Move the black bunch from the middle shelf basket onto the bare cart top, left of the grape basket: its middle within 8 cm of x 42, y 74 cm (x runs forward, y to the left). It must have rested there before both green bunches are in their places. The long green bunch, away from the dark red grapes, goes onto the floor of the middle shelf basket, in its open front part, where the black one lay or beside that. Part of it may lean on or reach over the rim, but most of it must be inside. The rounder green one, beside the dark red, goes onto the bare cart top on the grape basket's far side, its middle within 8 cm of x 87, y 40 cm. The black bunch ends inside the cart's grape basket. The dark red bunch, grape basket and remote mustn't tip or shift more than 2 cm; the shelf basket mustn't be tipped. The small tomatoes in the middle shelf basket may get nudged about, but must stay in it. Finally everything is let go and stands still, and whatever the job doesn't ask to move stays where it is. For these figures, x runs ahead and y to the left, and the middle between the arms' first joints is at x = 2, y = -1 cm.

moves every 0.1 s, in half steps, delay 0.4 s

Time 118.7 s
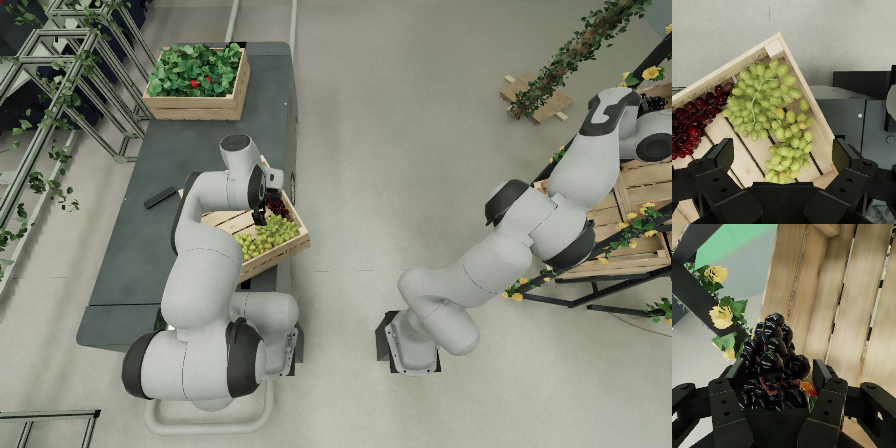C562 R731672437560537571551551430056e602649332 L438726380502600500501500400085e440640262

R444498510492490503490
R421496512491488503490
R424496508490488502490
R430502506488488502490
R431502508491488503490
R429500505492486501490
R429504505491484499490
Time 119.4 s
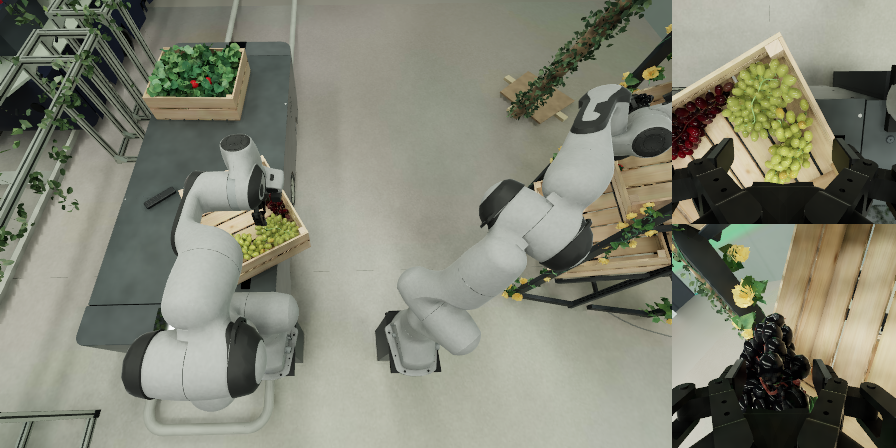C562 R720671440555541573555548432056e597645329 L438726380502600500501500400085e440640262

R429508505491484499490
R429506503493482498490
R426508501495480498490
R428510501497480497490
R432514499496478495490
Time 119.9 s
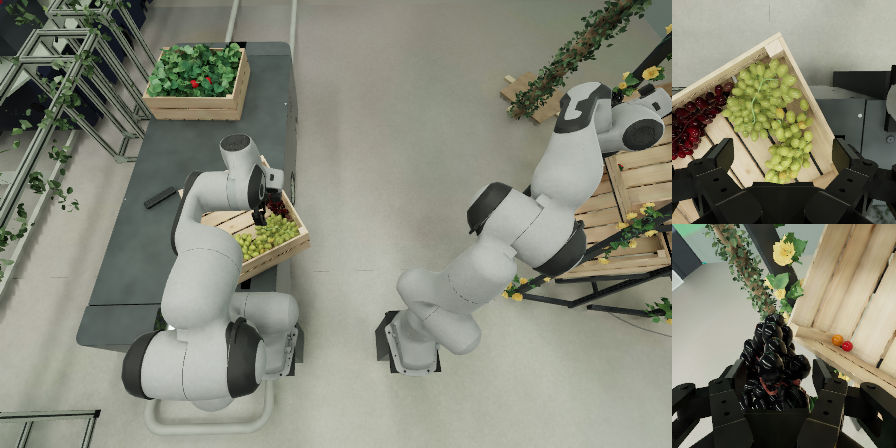C562 R702672442545548575564542435056e588639324 L438726380502600500501500400085e440640262

R430516500495476493490
R429514498496476495490
R428512496496476495490
R429514498497476492490
R431516498497476492490
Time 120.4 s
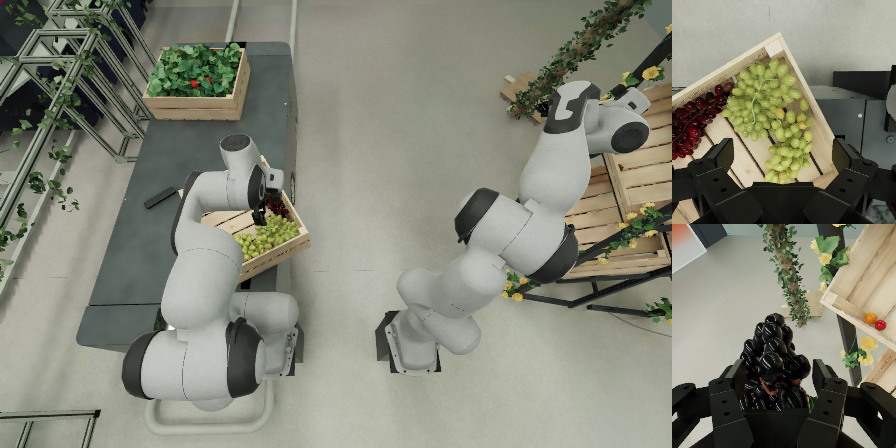C562 R683675444532551580577536447056e579636318 L438726380502600500501500400085e440640262

R429516498498476494490
R429514498496476495490
R429512498498476494490
R429516498498476494490
R429516498498478494490
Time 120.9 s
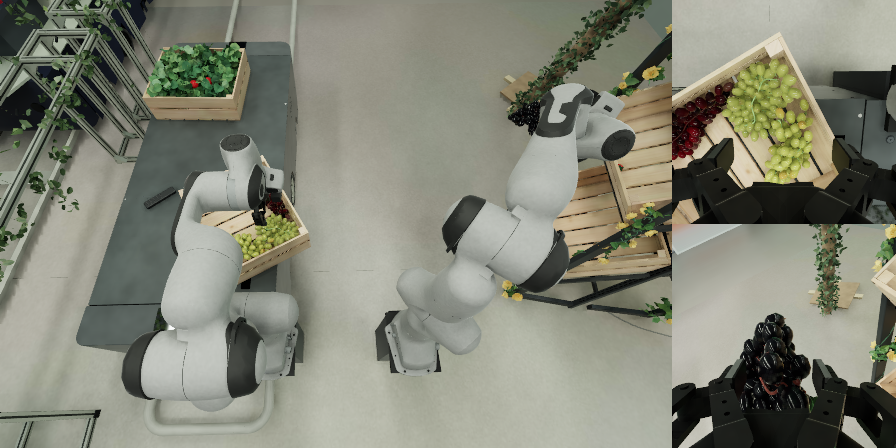C562 R665679444517552583589529464056e572634313 L438726380502600500501500400085e440640262

R431514498497478492490
R429512498498478494490
R429514498499478496490
R431514498498478494490
R430514500498478494490
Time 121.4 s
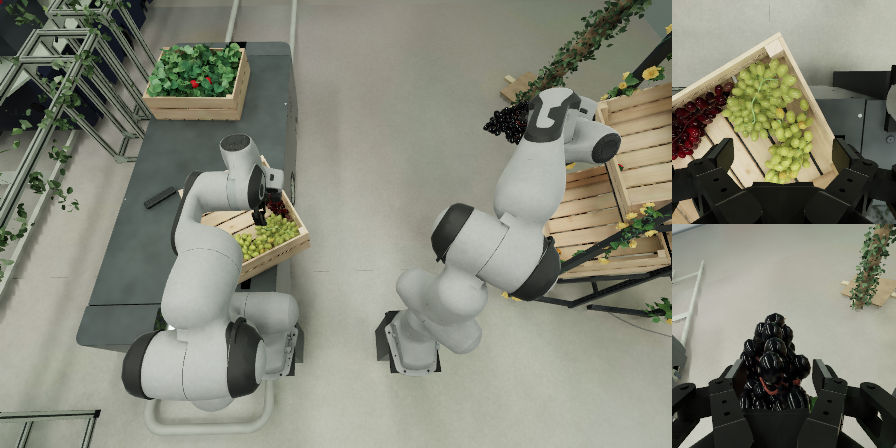C562 R647683443502555584596522483056e566633309 L438726380502600500501500400085e440640262

R430512500498478494490
R431514498499480496490
R431514498499480496490
R429514498499480496490
R430514500501480496490
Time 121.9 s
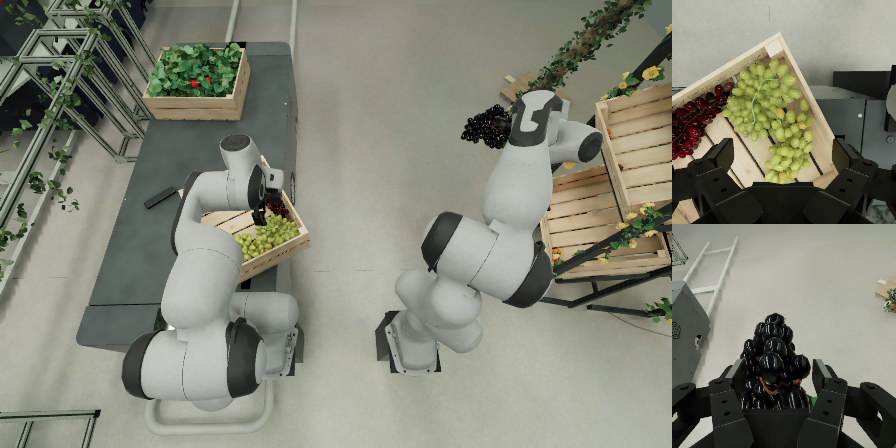C562 R628687444488557581599517503056e561632305 L438726380502600500501500400085e440640262

R431514498501482496490
R431514498501482496490
R429512498501482496490
R432512499499482498490
R431514498499482498490
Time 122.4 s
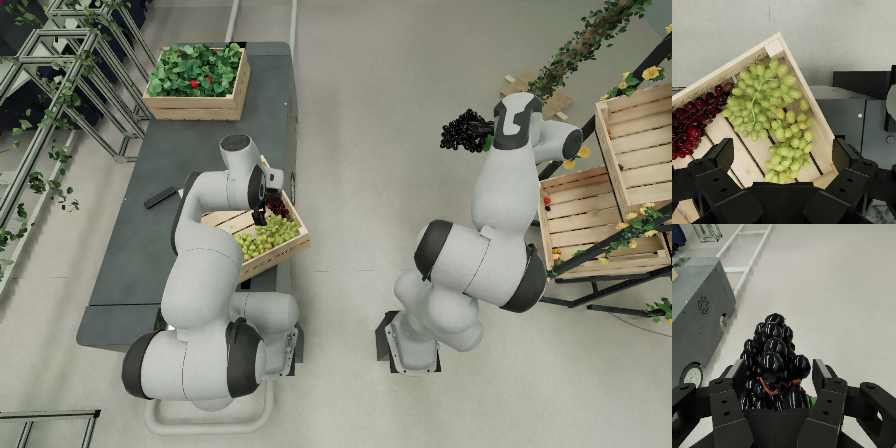C562 R610691444476559577597513521056e558632302 L438726380502600500501500400085e440640262

R432514499501480496490
R431514498501482496490
R430514500501482497490
R431512498501482497490
R432512499499482498490
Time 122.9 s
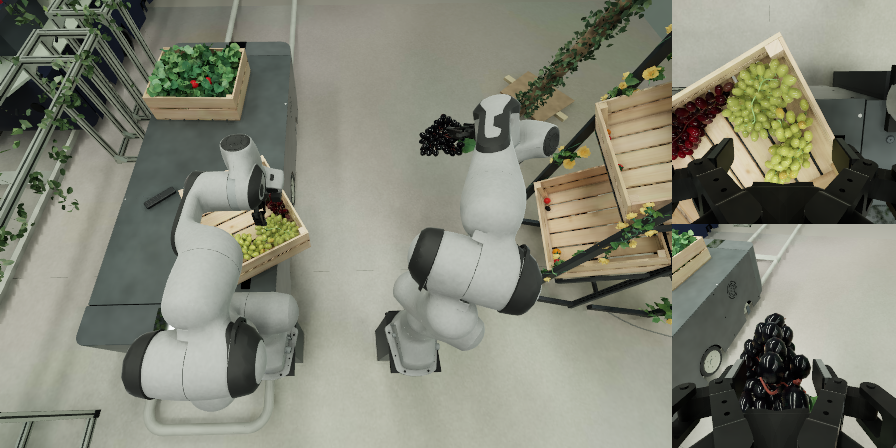C562 R592695444465561571592510537056e555633300 L438726380502600500501500400085e440640262

R432512499499482496490
R431514498501480496490
R432516499501482496490
R434516499499482498490
R430514502499482498490
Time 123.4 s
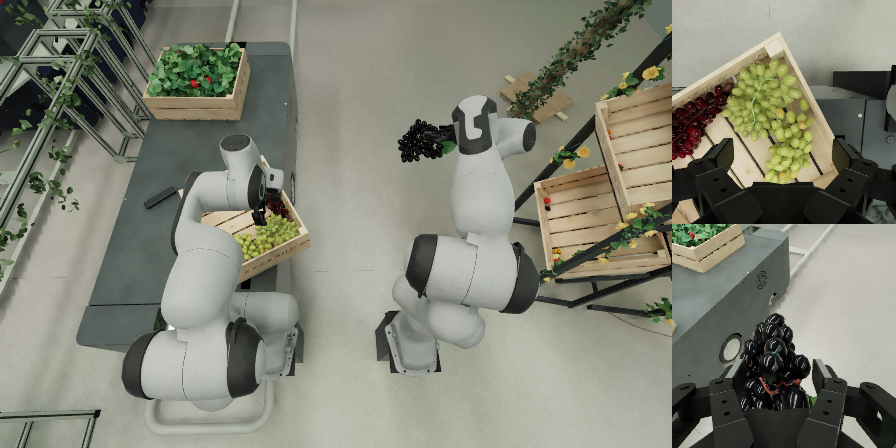C562 R574699443456563564585507552056e554633299 L438726380502600500501500400085e440640262

R432514501499480496490 L504498528495498487500
R432514501501482496490 L508496557491494476500
R432512501501482496490 L510496579486494469500
R432514501501482497490 L513494576485496471500
R433514503499482496490 L516490568487496471500
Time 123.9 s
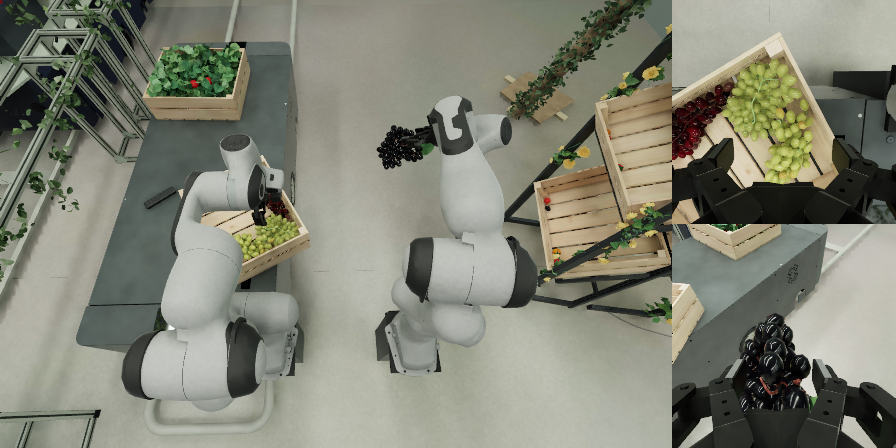C562 R556703443448565555575504566056e553633300 L438726381503600500502500400085e439639265

R433514503499482496490 L510490569487494471500
R433512503499482496490 L509494571486494469500
R432512501499482498490 L512494572486496469500
R433516503499480496490 L512492572489496470500
R433514503501480496490 L511492571489494470500
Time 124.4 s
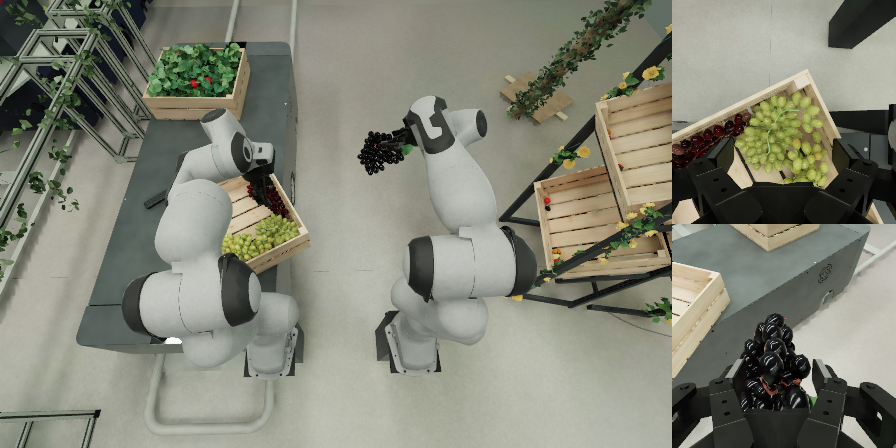C562 R538707443442568545563502578056e554633302 L441725398529595490506488401085e436633289

R433514503501482496490 L511492571489494470500
R432514501499482498490 L509492571487496471500
R432516501499482496490 L510492573487496471500
R433514503499482496490 L510492573487494471500
R433512503499482496490 L507492572489494470500
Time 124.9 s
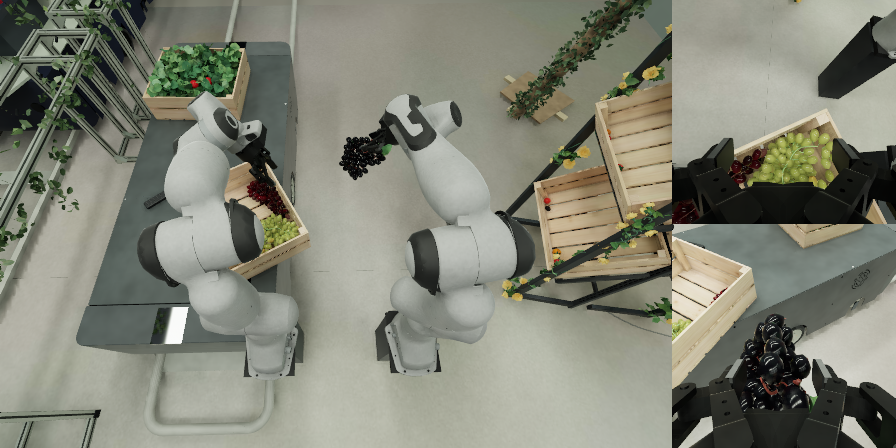C562 R520711443438571534548501588056e556633308 L444724416554582483506476403085e434635315

R430514502499482496490 L506490570489494470500
R433514503499482496490 L509490571487496471500
R433514503499482496490 L510492573487496471500
R461506504499490498490 L506496545492498484500
R465506504499492498490 L501498515
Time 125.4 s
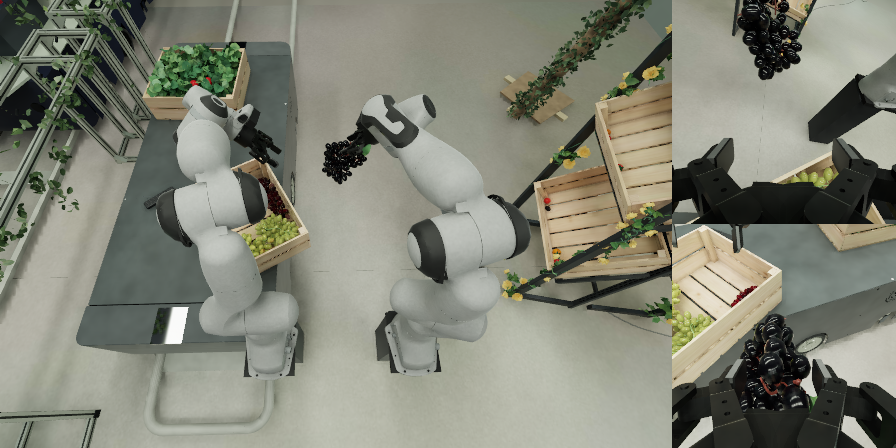C562 R502715442435573522532500595056e557634316 L446722434575562479503464407085e431645339

R466508500501490497490 L502492495
R451508501499488498490 L501496497
R474504503500494500490 L500506500
R484502504500494500490 L500506500
R483504500500494500490
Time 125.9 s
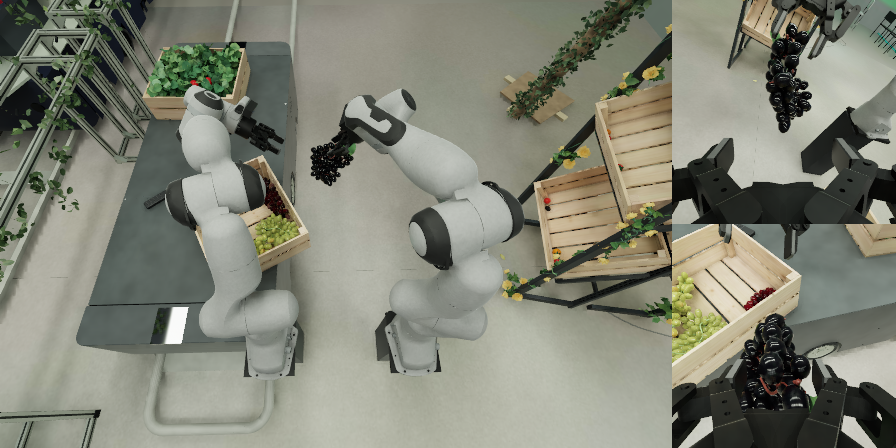C562 R489718442436575513520500598056e558636324 L448721445585548477500458409085e427655353

R474504499497494499490
R479504501499496498490
R486502503500496500490
R485502501500496500490
R483502500
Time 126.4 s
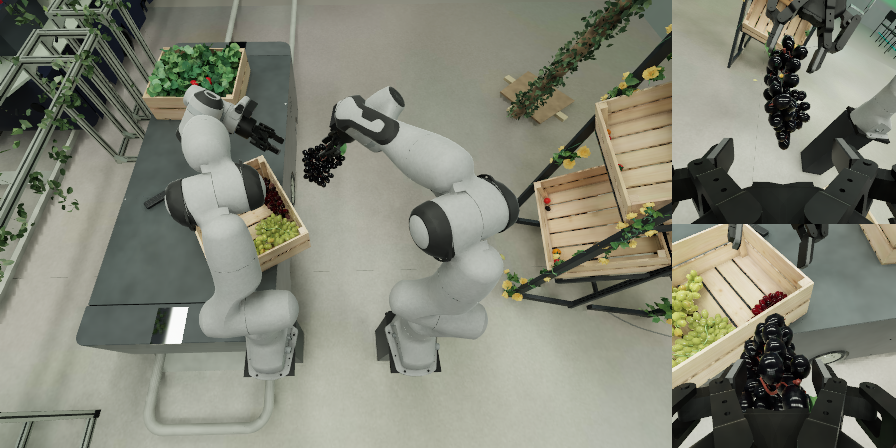C562 R482720442435576509514500599056e559637329 L448721445584549477500458409085e427655352

R483500500500496500490
R489500500
hold
hold
hold
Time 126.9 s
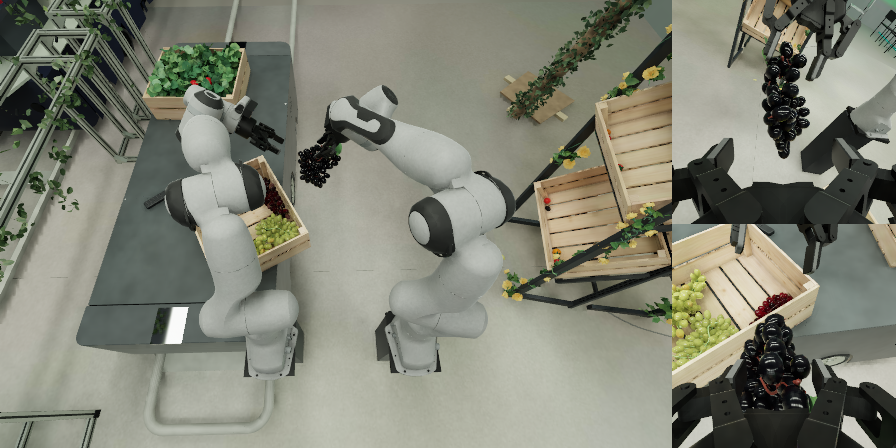C562 R478720442436577507510500599056e559638332 L448721445584549477500458409085e427655352

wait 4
L521508494498498501500
L543516491497494503500
L559522487496494506500
L557520486498494505500
L545520488499496503500
L539522490
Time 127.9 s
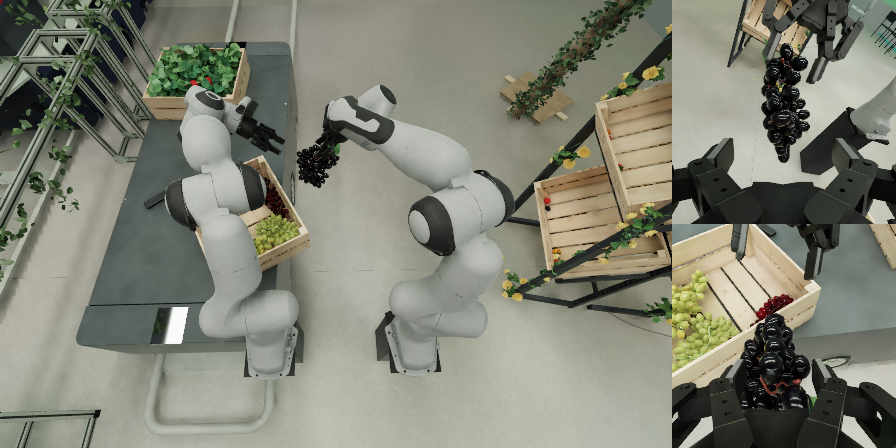C562 R478720442436576506510500600055e559639332 L450722444584549477501456410085e428654351

L530516493497498499500
L522512496
L518510496
L518508498
L518508498
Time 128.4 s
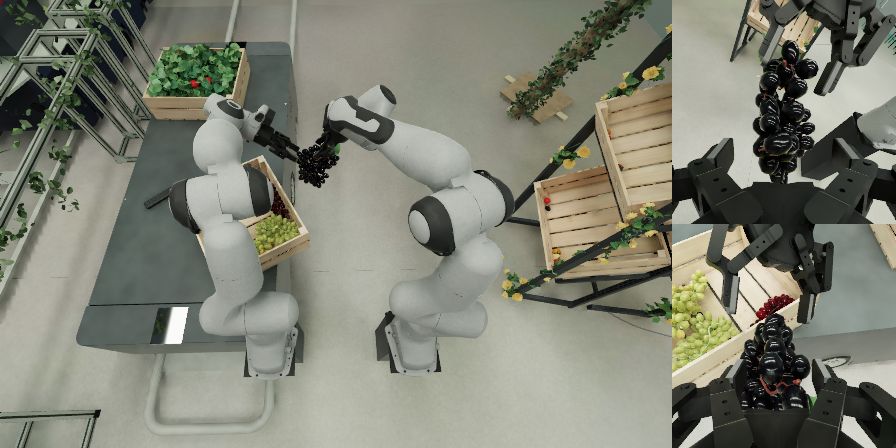C562 R478720442436576506510500600055e559639332 L463728441583551479505455411085e433649347

L509504501
L508504499
L510504498
L514508497
L513506500
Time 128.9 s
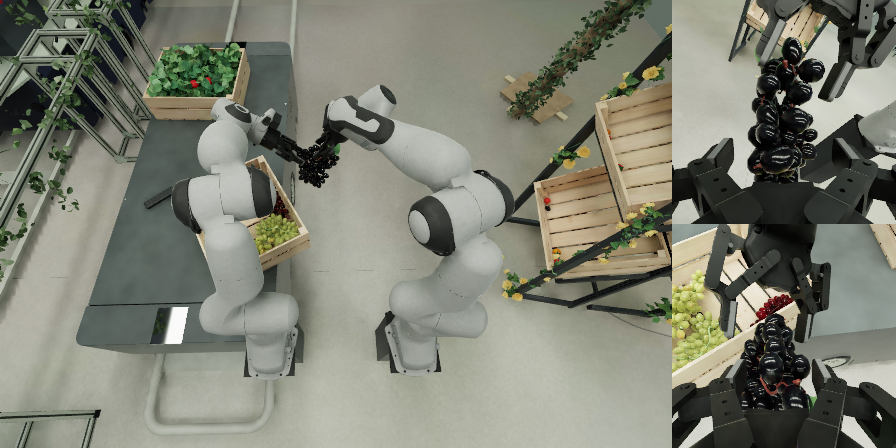C562 R478720442436576506510500600055e559639332 L467730440583551479506454411085e434649346

L506502500
hold
L499498503502498499460
L499500503502498499460
L500500500502500499460
